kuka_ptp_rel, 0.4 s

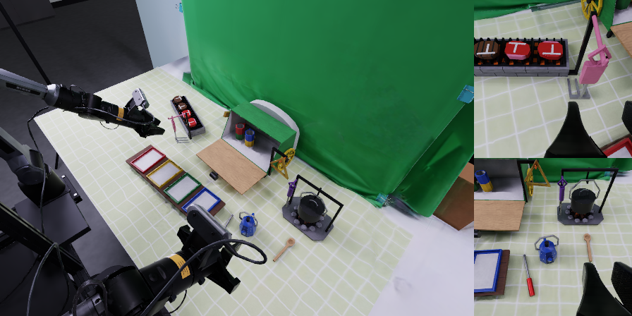R joints 1 43 -28 4 23 -5, 255 -288 210, 82 3 -57, 4 -100 1, 20. L joints -9 86 -36 49 -6 -44, 370 219 117, 73 -20 -65, -27 -96 -1, 45. Camera 125 -444 698, 45 48 -75, 74 -68 0

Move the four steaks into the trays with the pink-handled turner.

R: PTP_REL {A1 0.22, A2 0.02, A3 -0.05, A4 -0.87, A5 -0.01, A6 0.96}
R: GRIP(20.3)
L: PTP_REL {A1 -0.16, A2 0.07, A3 -0.31, A4 4.63, A5 0.23, A6 -4.66}
L: GRIP(44.3)
